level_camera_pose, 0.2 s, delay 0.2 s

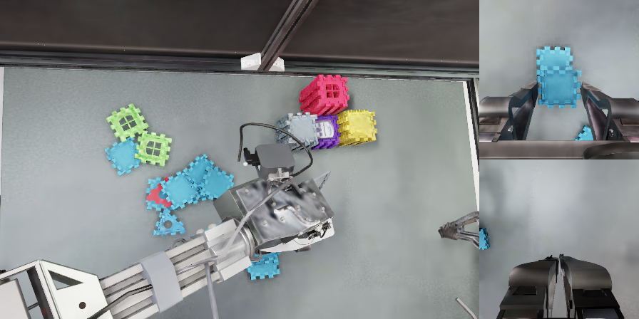R 448 608 10, -43 90 6, 90 43 7, 0. L 172 660 -5, 1 98 -19, -99 -1 -11, 49. Camera 713, 20 96 17, 98 -20 0
R612652252457590506590543507000 L543665249501598481401499489049

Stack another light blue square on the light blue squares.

L546668243502598481401500489042
